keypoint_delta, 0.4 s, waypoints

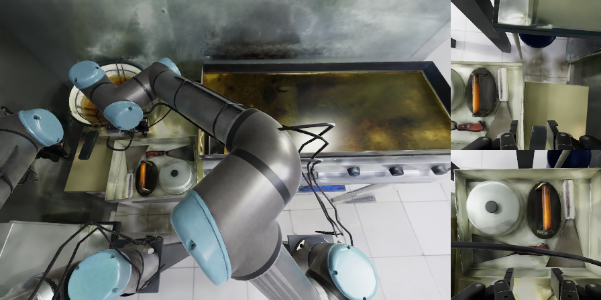R -342 663 362, 0 100 0, -100 0 -7, 49. L -552 602 238, 0 100 -1, -99 0 -12, 38. Camera 922, 0 91 40, 100 0 0

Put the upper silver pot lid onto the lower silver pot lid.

R499503501497499499506500500 L500500500505500500496500499
